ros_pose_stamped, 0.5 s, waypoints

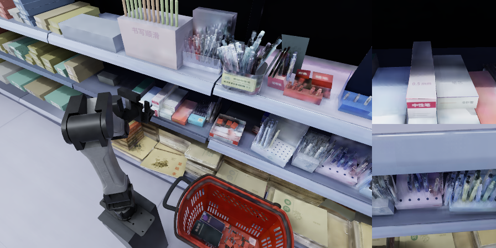R 341 -313 811, 76 -3 -65, -2 -100 2, 73. L 366 500 664, 98 4 -21, 4 -100 -2, 61. Camera -102 -9 1287, 57 37 -73, 53 -85 -1
right_pose: {position: {x: 0.3409, y: -0.3128, z: 0.8112}, orientation: {x: 0.907, y: -0.006, z: 0.420, w: 0.012}}
right_gripper: {position: 0.0733}
left_pose: {position: {x: 0.3658, y: 0.5004, z: 0.6639}, orientation: {x: -0.777, y: -0.009, z: -0.629, w: 0.020}}
left_gripper: {position: 0.0610}

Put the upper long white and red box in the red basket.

right_pose: {position: {x: 0.3409, y: -0.3129, z: 0.8112}, orientation: {x: 0.907, y: -0.007, z: 0.420, w: 0.012}}
right_gripper: {position: 0.0734}
left_pose: {position: {x: 0.4478, y: 0.5131, z: 0.6565}, orientation: {x: -0.780, y: -0.026, z: -0.625, w: 0.022}}
left_gripper: {position: 0.0622}
